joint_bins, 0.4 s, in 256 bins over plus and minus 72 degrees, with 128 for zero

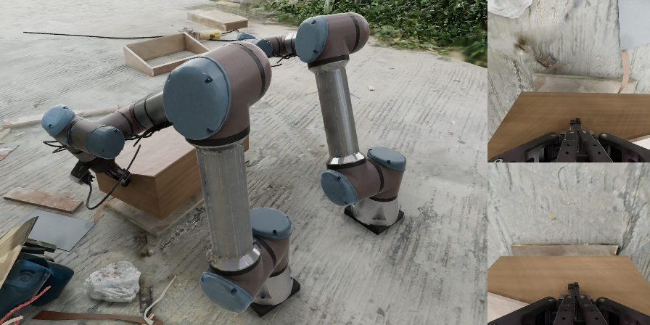R joints 81 -63 83 -95 -65 -120, 629 -86 172, -16 47 -87, -95 -32 0, 0. L joints 111 -84 114 -118 -119 92, 446 414 172, 15 -46 -87, 94 33 -1, 0. Camera -504 709 845, 66 -52 -54, -61 -79 1

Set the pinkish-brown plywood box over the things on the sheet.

128 128 128 128 128 128 0 128 128 128 128 128 128 1
